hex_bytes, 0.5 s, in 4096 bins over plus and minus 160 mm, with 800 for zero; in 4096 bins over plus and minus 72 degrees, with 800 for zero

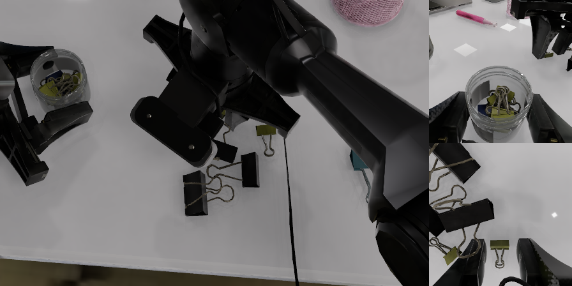R 42 835 337, 0 100 1, -80 -1 60, 28. L -109 825 348, 78 41 47, 52 -2 -85, 49. Camera 853, 5 94 33, 100 -5 0

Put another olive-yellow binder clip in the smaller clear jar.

8048038007FC802801D1C800800800800800800833
